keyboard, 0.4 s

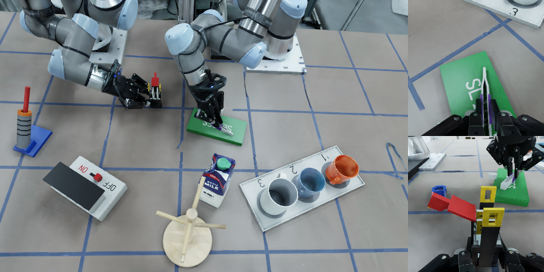R -116 744 579, 87 50 1, 1 0 -100, 36. L 102 728 486, 42 86 -28, -58 2 -82, 15. Camera 772, 7 86 51, 100 -8 0

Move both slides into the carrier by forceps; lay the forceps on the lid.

R> x36 L> a3 r11 w3 z29
